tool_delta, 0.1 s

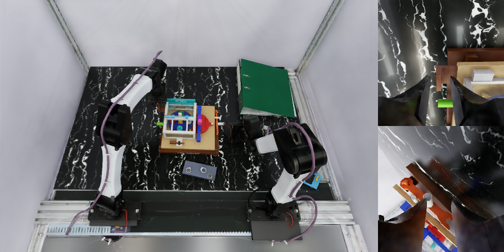R 168 940 544, -27 67 70, 0 72 -69, 36. L -146 887 649, 3 93 36, 100 -1 -5, 30. Camera 968, -1 86 51, 100 1 0

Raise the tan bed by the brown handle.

R493483518505501499501 L491498505500497499501
